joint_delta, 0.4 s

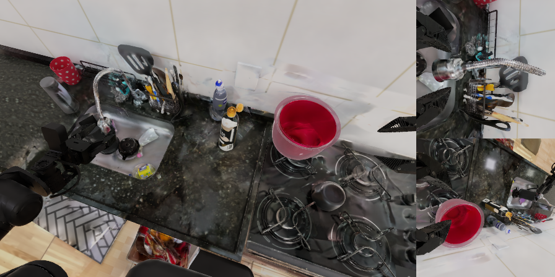R joints -57 -71 35 -94 -27 12 83, 494 -301 367, 20 65 -73, 96 3 28, 59. L joints 53 49 35 -123 60 14 10, 422 481 154, 90 7 -42, 7 -100 0, 69. Camera 163 8 815, 44 14 -89, 31 -95 0

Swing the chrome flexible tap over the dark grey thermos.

R500500500500500500500501 L454533467564503487469501
